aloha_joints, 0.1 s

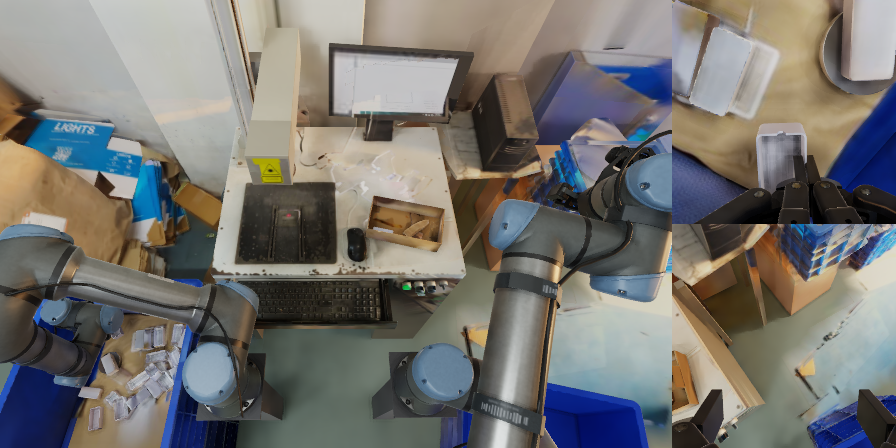R joints -109 -54 -113 -75 82 16, 269 -519 416, 39 -28 -88, -60 -80 -1, 88. L joints -7 -150 -111 -6 87 227, 215 771 -268, 6 4 -100, -57 82 0, 2. Camera -129 -2 1048, 51 -2 -86, -1 -100 2
[-0.121, -2.621, -1.936, -0.113, 1.515, 3.969, 0.02, -1.894, -0.943, -1.965, -1.317, 1.431, 0.274, 1.00]

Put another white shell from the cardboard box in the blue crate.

[-0.121, -2.648, -1.924, -0.098, 1.515, 3.969, 0.00, -1.894, -0.943, -1.965, -1.317, 1.431, 0.274, 1.00]
